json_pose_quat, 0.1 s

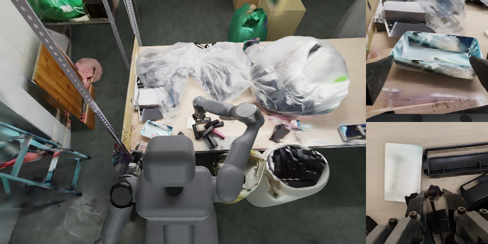R 575 -141 72, 16 1 -99, 7 -100 1, 23. L 362 219 135, 95 -16 -27, -16 -99 1, 88. Camera -177 -49 1339, 51 2 -86, 0 -100 -2
{"right": {"position": [0.575, -0.141, 0.072], "rotation": [0.000, -0.996, -0.036, -0.081], "gripper": 0.023}, "left": {"position": [0.362, 0.219, 0.135], "rotation": [0.055, 0.794, -0.062, 0.602], "gripper": 0.088}}

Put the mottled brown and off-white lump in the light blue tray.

{"right": {"position": [0.566, -0.105, 0.076], "rotation": [0.000, -0.996, -0.041, -0.083], "gripper": 0.000}}
